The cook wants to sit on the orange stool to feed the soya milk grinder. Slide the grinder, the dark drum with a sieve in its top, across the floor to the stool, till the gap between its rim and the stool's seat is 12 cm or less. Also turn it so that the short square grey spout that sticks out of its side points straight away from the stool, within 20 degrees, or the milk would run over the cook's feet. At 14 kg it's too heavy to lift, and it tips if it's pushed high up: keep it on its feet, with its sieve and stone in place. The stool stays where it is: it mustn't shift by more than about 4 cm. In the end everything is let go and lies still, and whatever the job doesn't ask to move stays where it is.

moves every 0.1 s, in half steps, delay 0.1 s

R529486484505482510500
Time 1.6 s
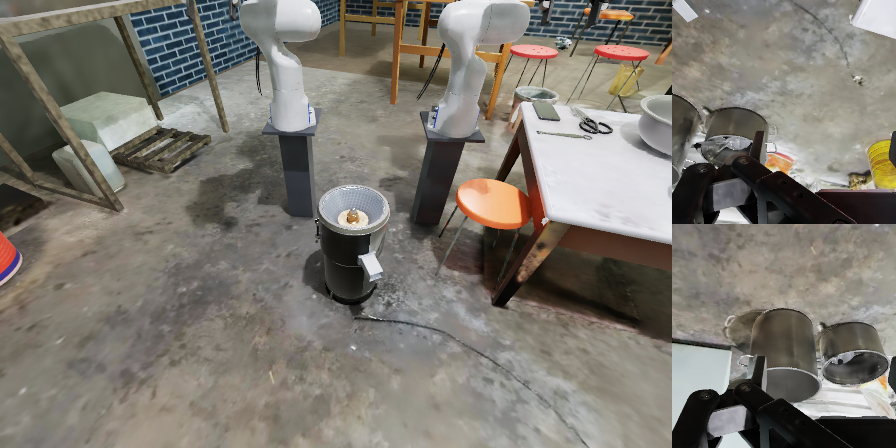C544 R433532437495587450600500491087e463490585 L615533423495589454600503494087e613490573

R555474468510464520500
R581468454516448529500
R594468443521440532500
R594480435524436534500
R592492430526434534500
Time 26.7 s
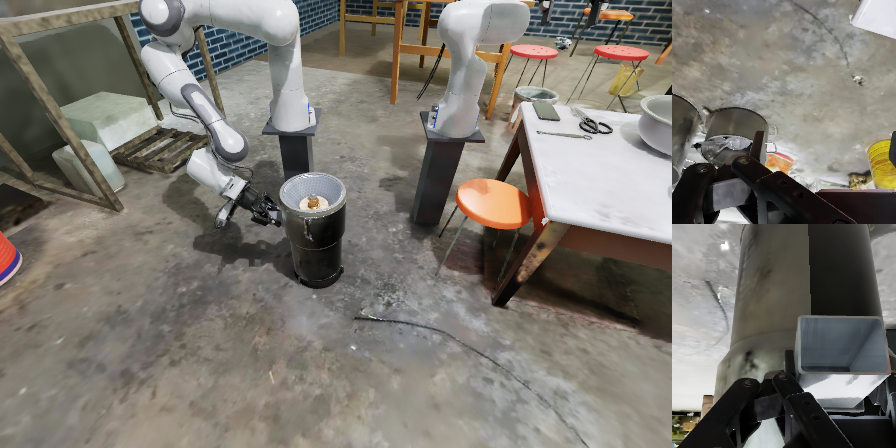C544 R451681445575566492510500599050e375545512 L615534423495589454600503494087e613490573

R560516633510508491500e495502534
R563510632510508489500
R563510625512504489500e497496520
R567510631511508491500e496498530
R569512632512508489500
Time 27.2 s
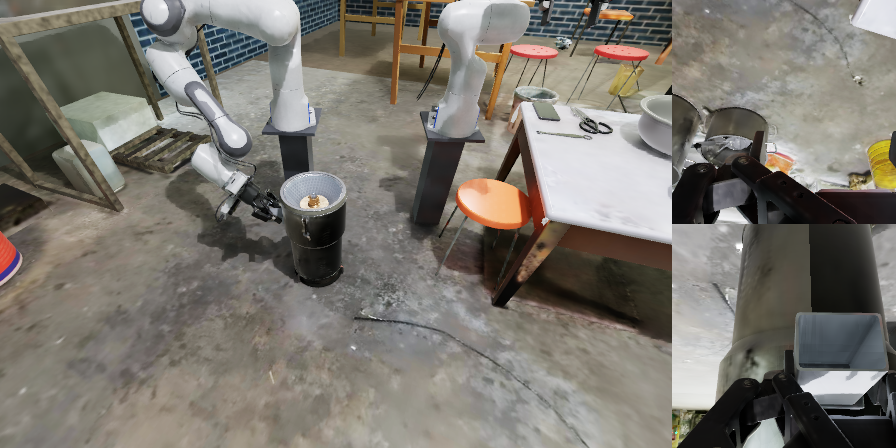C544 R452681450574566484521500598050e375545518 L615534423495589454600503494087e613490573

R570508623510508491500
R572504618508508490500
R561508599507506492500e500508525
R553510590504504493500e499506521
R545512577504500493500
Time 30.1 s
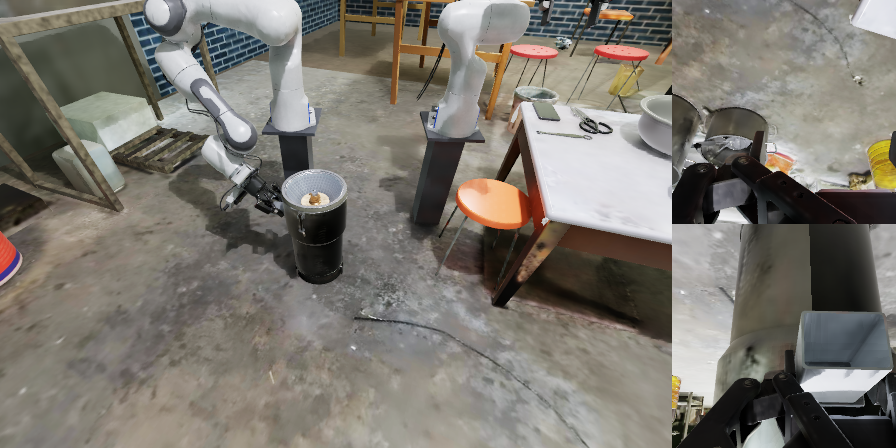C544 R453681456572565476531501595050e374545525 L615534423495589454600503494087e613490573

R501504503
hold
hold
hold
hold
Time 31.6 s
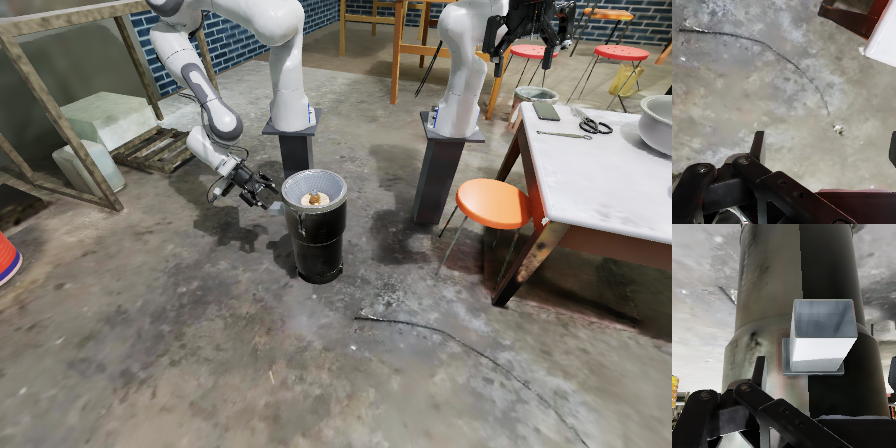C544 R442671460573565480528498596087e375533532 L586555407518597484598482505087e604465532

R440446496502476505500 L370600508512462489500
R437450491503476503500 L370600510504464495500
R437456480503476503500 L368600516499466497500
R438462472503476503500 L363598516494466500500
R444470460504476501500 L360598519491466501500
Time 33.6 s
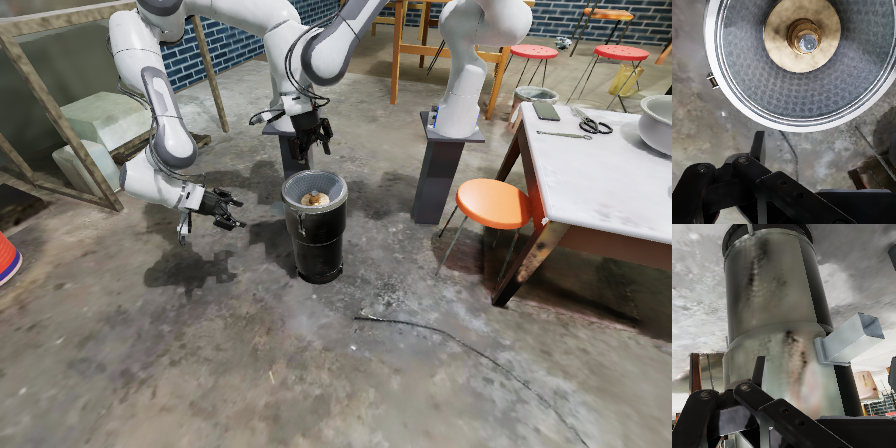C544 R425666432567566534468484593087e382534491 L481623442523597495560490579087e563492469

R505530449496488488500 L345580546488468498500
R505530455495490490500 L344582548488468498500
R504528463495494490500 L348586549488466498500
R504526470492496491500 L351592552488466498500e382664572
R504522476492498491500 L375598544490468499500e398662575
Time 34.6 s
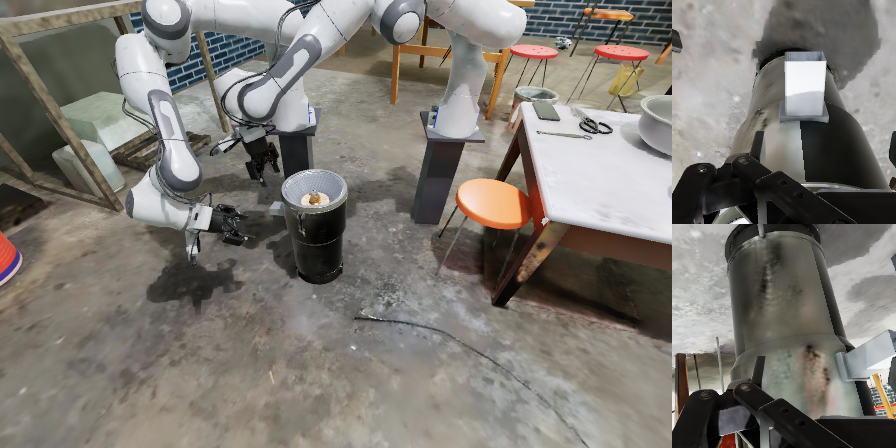C544 R429674427566564540462482591087e386544482 L444653461524597494532498595087e533531482

R496500480490502492500 L487504489
R497500478490502492500 L485494495
R495500479490502492500 L488494498
R495500479490502492500 L492498497
R498500480492502493500
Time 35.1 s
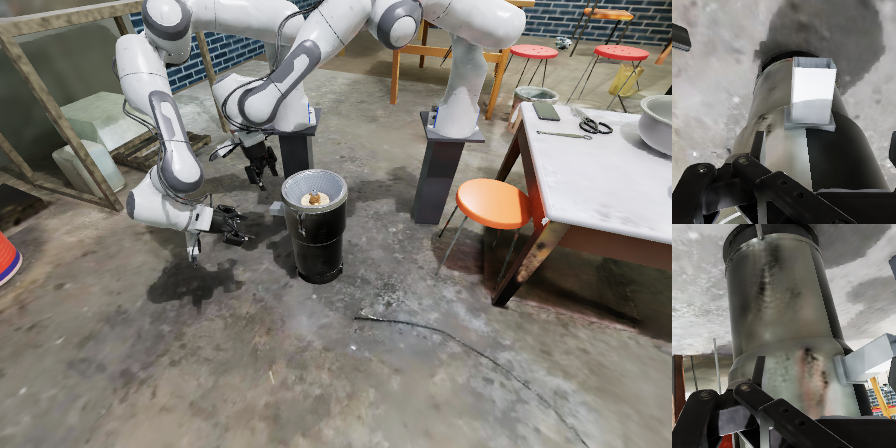C544 R429674426566564540461484591087e387544482 L443653459524597493529500596087e532534484

R501500484494504494500
R503500491496502494500
R504502495
R503502499
R503500499
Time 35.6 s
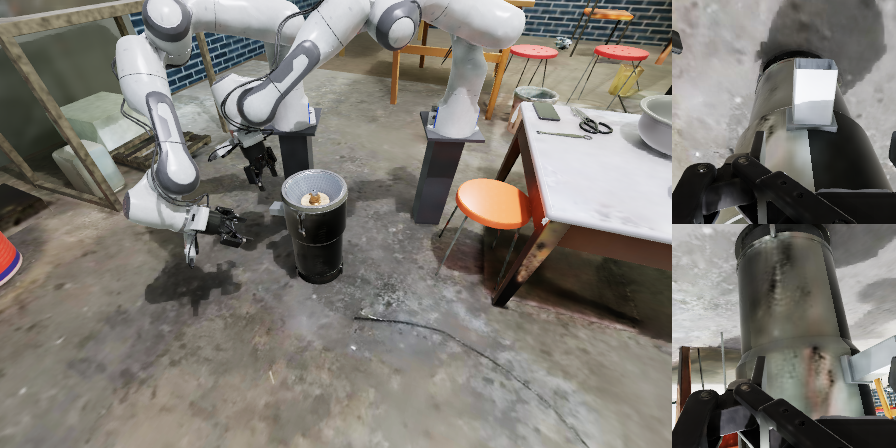C544 R429674424568563537461488591087e387545481 L442654459525597493530499595087e531536485

hold
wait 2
R540510495503488503500 L509534499500502500500
R582522488504478506500 L516572495
R618538490508466507500 L523600493500504500500
R635552494509460511500 L520616490e494566513
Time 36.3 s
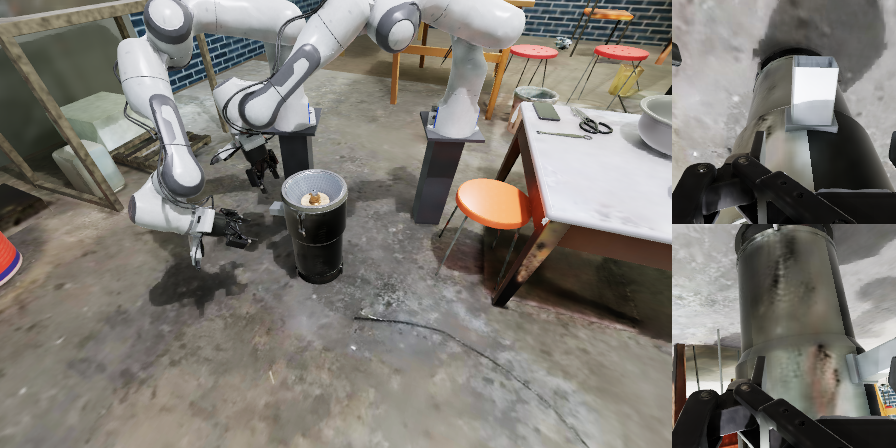C544 R438676423566562542455488588087e391547476 L445660459526596493530498595087e531539485

R628568510510460514500e593538401 L514610490e492568516
R610576523512460515500e597542409 L508596490498504506500
R581576536510468514500 L500576494496504505500
R558572539507478511500 L496562492498502506500
R534558537503488510500 L494550492498500506462
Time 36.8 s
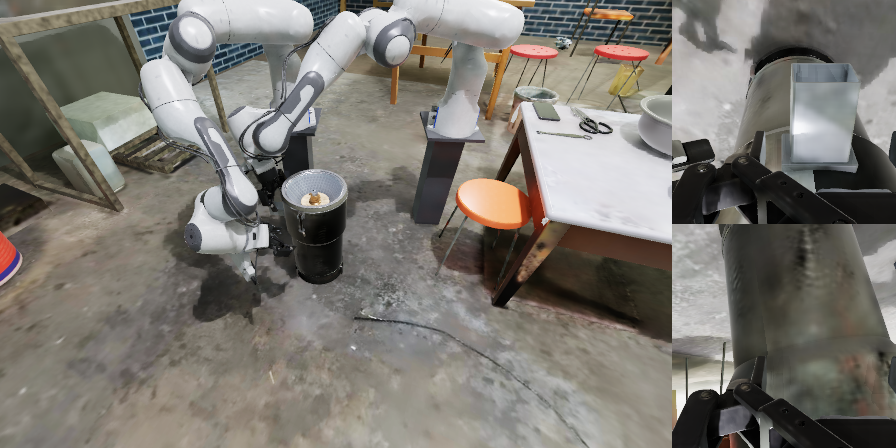C544 R462687427551562560435482574087e405553462 L450677458527596493532498595087e531548487

R514548534502496507500e519518488 L494542492500500506462e499536515
R500532523502500507500e508508494 L492530491500500506466e497526514
R504518518 L490518492498502506476
R507506511 L489510496496502505487
R505500504 L491506497
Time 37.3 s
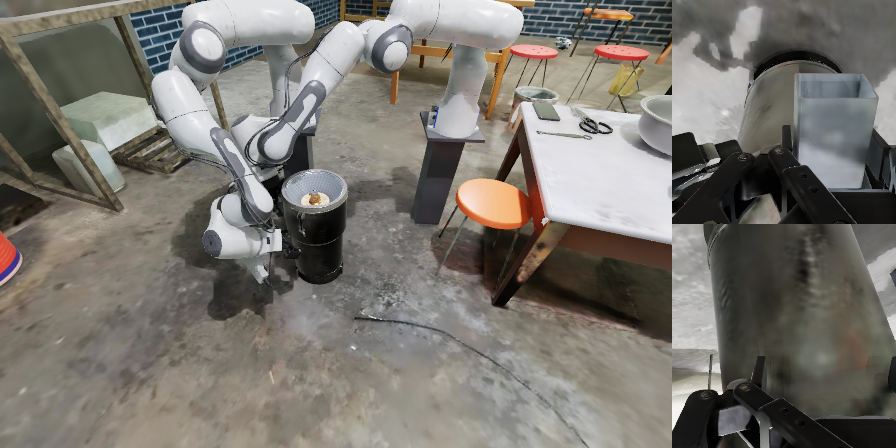C544 R464693431549562561434480573088e409556459 L450682458527596492533498594049e530553488

L493506496
R501498503 L494508494
R501498503 L498508493
R501498503 L499506496
R501496503 L501504498
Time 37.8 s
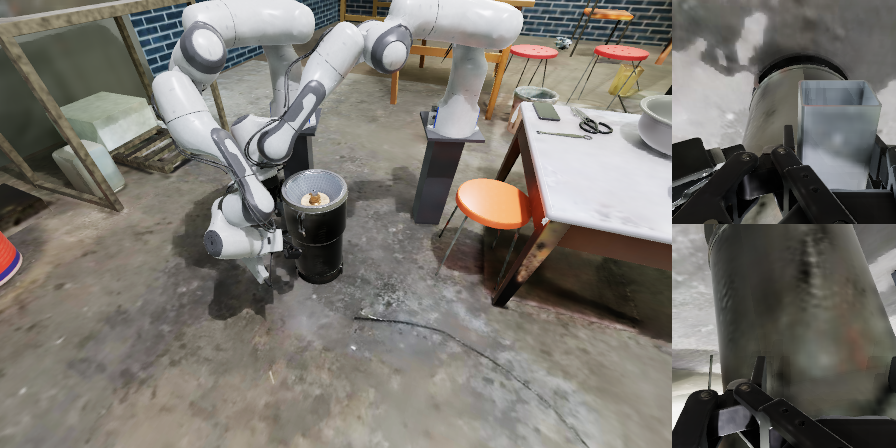C544 R464693431548563561434480573088e409556459 L449682457525596492533500594050e530553489

R501496503
R501496503
R501496503
R501496503
R501494503
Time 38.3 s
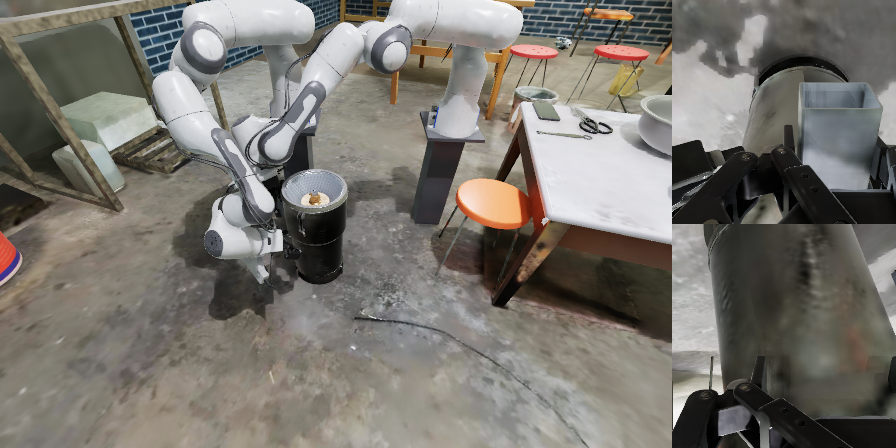C544 R464694431548563561435479573088e409556459 L449683457525597492533500594050e530554489

R501494503
R501494503
R501494503
R501496503
R503496503
R503496503
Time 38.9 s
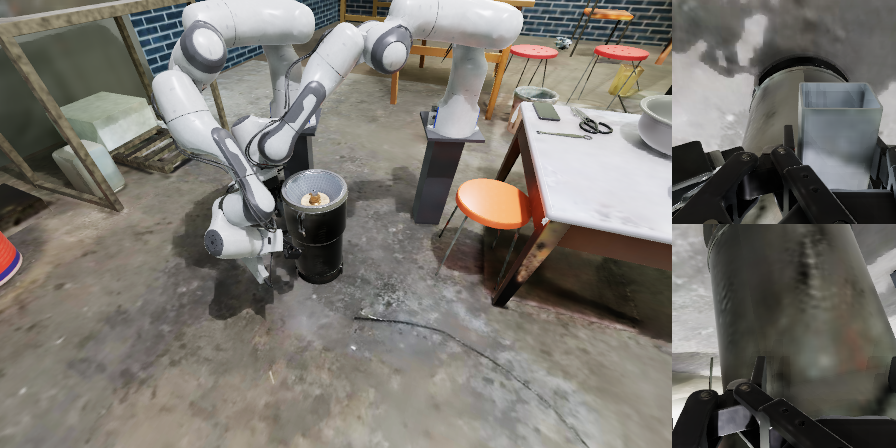C544 R464693431548563561435479573088e409556459 L449683457524597492533500595050e530553488

R503496503
R511494512501498498500 L512500496502498501500
R521494520501496496500 L522502491502496501500
R549494536507498492500 L547508474500496494500
R576494549511500487500 L569510458498498487500
R585496555513500487500e518508489 L568506456496500486500
R612496562514502484500e529514484 L583500450494500481500e497474503
R640492565517502481500 L609500440493500472500e496470507
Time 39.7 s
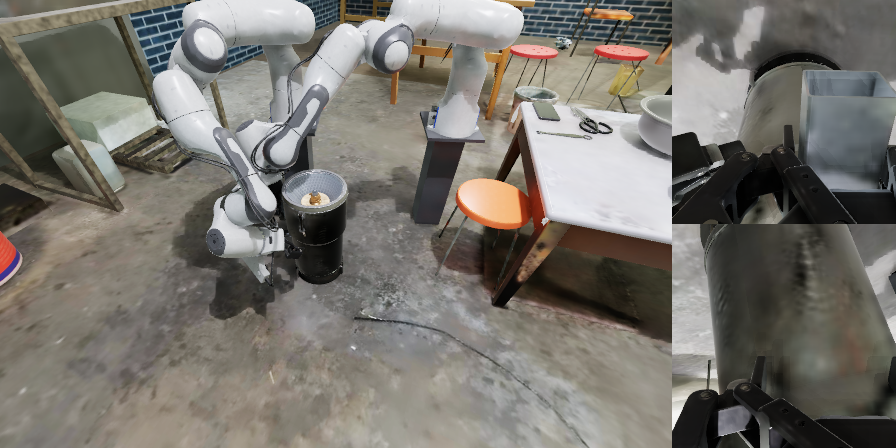C544 R464695433546564562434478572088e411555458 L453685456524597494530498595050e531553487

R639488558517504481500 L609500442493500472500
R643482558518506479500 L615498442491500470500
R643482558520506479500 L618492447490502467500
R629484561520506479500e532522486 L603488453491504471500
R640486561520504479500e540522482 L613484454490504467500
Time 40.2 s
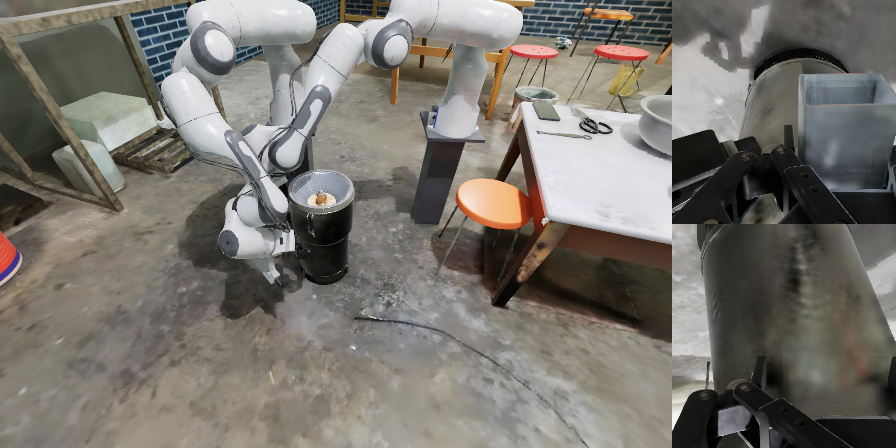C544 R471696433546564562433479571088e416555455 L459687454529596494527498596050e530551488

R632488560520504479500 L604484456491504470500e491468520
R634488559517500481500 L610484457490502469500e492470525
R634486559517500481500 L613482461490502467500
R639488558517500481500 L621482463490504463500
R641488557519500481500e551526482 L629480464490502461500
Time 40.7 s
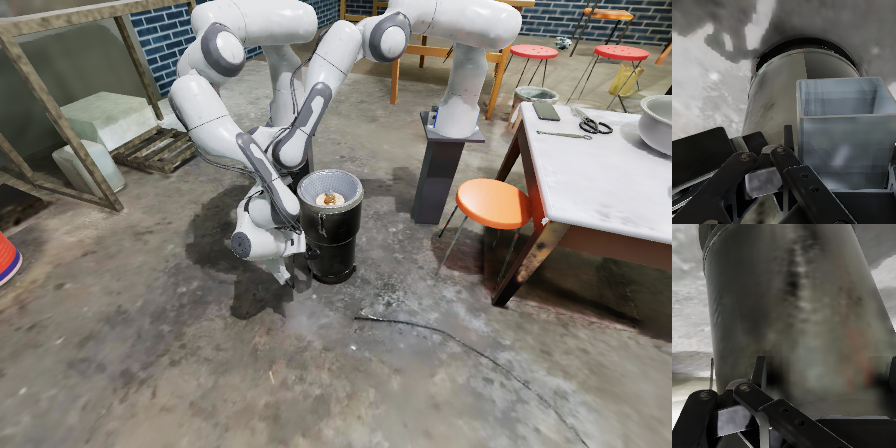C544 R480697433545564562432479571088e421555452 L466687452536593492525499597050e529549491

R628488557519502481500e548524483 L615478466493504464500
R633488556519502481500 L626478465492502461500e492480529
R633492556518502479500e549528485 L621478468492504461500e491480533
R630496558518502479500e554528485 L619478467493504464500
R635492555517502481500 L624474466495504460500
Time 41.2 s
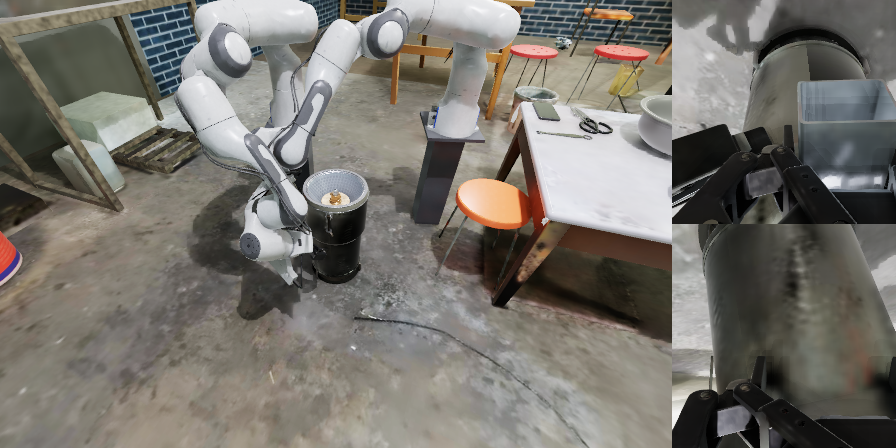C544 R485697433545563564432478570088e425555450 L472687452541591490523501597050e529549493

R634490553515500482500e554524485 L621470468496502463500
R641490553515500482500e558526486 L628470472497500461500
R632492554515500482500e555528487 L620474471496502463500e495484526
R646496555515500480500e567532485 L630472473497500459500e493486532
R644498554515500480500 L629476475497502459500
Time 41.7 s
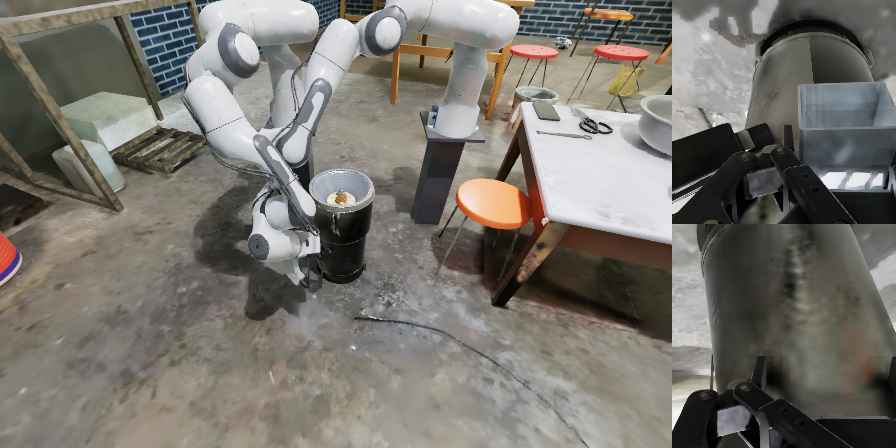C544 R489697433544562564431478569088e429555448 L476686452545589489521501598050e528548496

R632500552515500482500 L619480473498504463500
R632498552513500481500e554534491 L617482475498504463500
R641500553515500482500e563536490 L627480476499502460500
R644502554513498479500e566538491 L627484476498502461500
R641506551513498479500 L626484478498502461500
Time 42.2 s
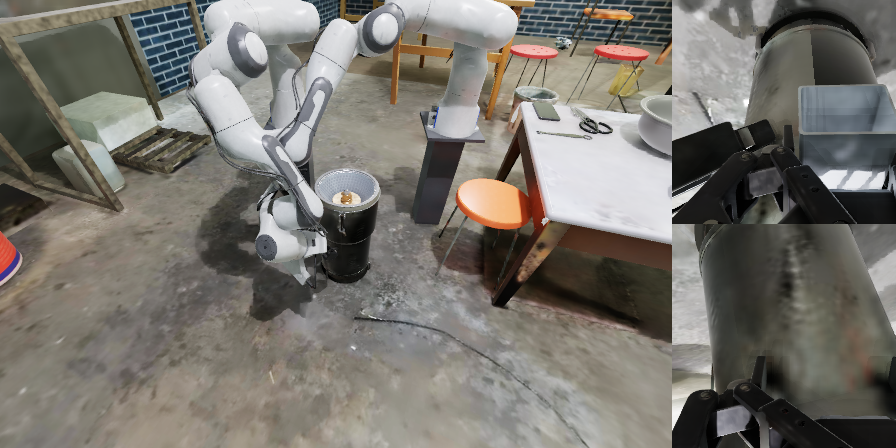C544 R494697434543562565430477568088e434554447 L480686451549586489520501598051e527548499

R641500553513498481500 L629482477499502460500e495500526
R636502553513500479500e554540495 L624482477498504461500e497502528
R634504553513502479500e556542496 L622480478498504461500
R642500555514500477500e561540496 L630482479499504460500
R638502554513500479500 L625478480501504460500
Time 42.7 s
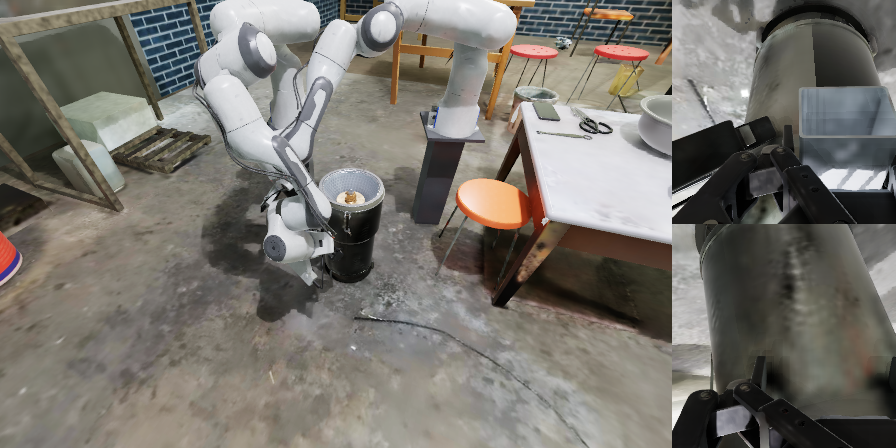C544 R497697434542563566430476567088e439554446 L483686451552585488519502598050e527549501

R632500554513500479500e556536496 L620482478502504463500
R646502555513498479500e569540496 L634482479502502458500
R636502553513500479500 L626476478501504460500e498504525
R634500554514502477500e553540499 L624474479501504460500e497502527
R634504554514502477500e555542500 L622478478501506460500
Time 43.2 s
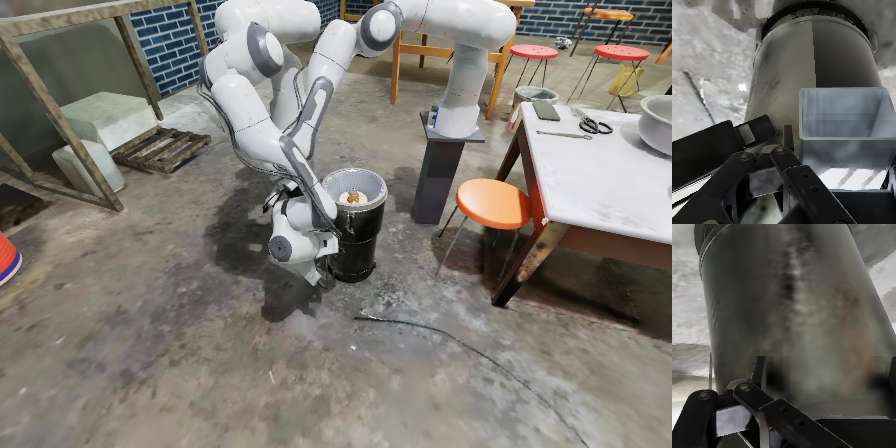C544 R500697434540563566428477566088e443554445 L486685451554583489517502599050e527549502

R637502556513502479500 L628476479502504458500
R635506555513500481500 L630480479502504458500e498508518
R634508554513500479500e554548502 L626480478501504460500e499510521
R632512554513500479500e558548503 L624480479501504460500
R644510556512500479500e564548503 L632474480502504458500
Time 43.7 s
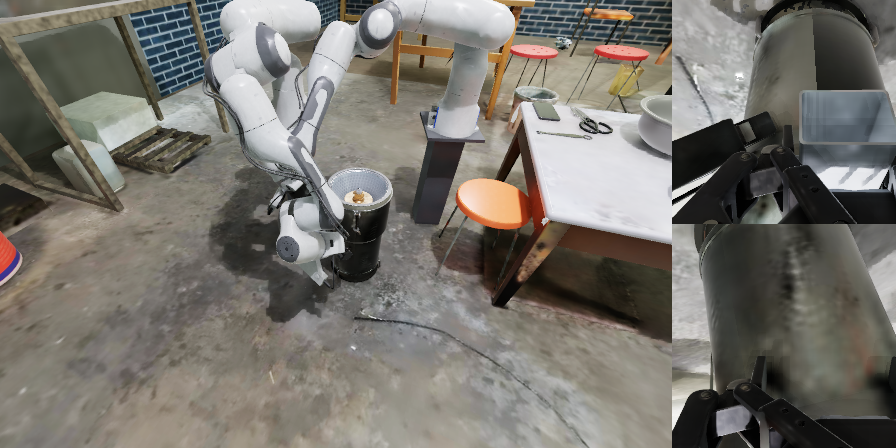C544 R503697434540563567428476565088e447554444 L489685451557581489516503599051e527549503

R642512555512500479500 L630472479502504458500
R635506555511500481500 L628470479502506456500e500504519
R629500555512504479500 L621464480504506459500e499500523
R630500558512504479500e541538504 L624462479502506458500e498500525
R642500560512502477500e547538506 L637464482501506454500
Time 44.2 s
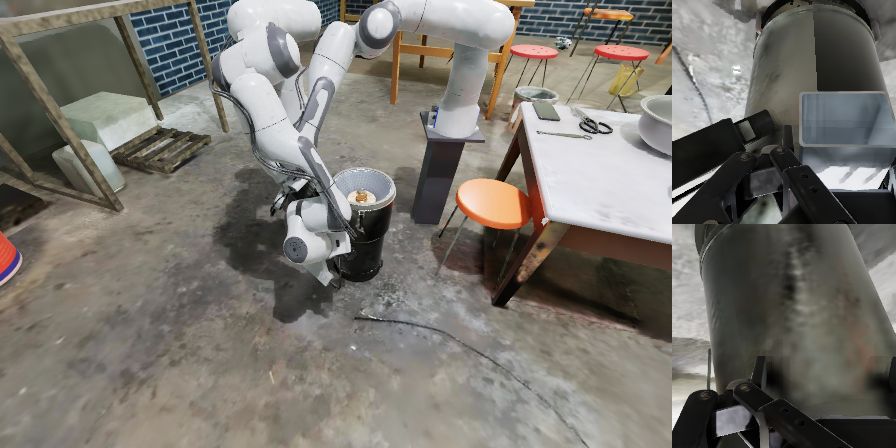C544 R507697434538563568426477563088e452553444 L492685451560580490514503599051e527549504

R637504558512502479500 L633468482502506456500
R639506558509502480500 L636470481502504456500
R500500500500500500500 L500500500500500500500
R500500500 L500500500
R498500499
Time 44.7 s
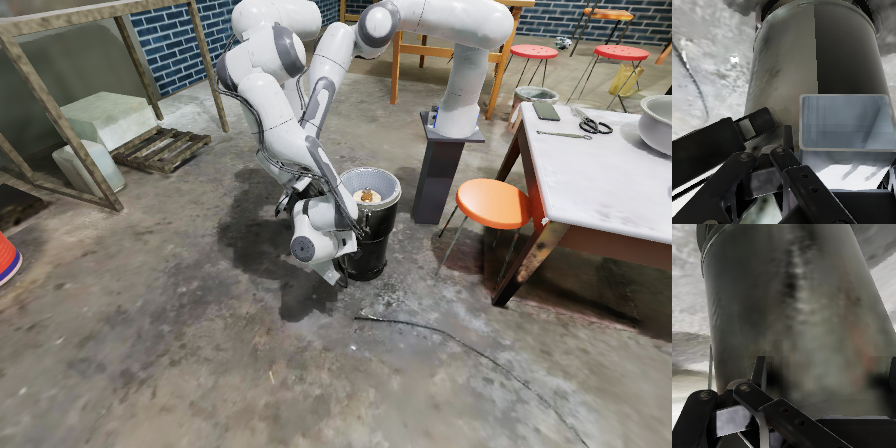C544 R511697435538563568426477563088e455553444 L496685452563577490513503599051e527549506

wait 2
R501494485498492495500 L502490501501496496500
R505492472496484494500 L506480500503492492500
R519492481494476492500 L510472501504488489500
R532492492493468489500 L515470501506484487500
R556496515498476487500 L546474495505486479500
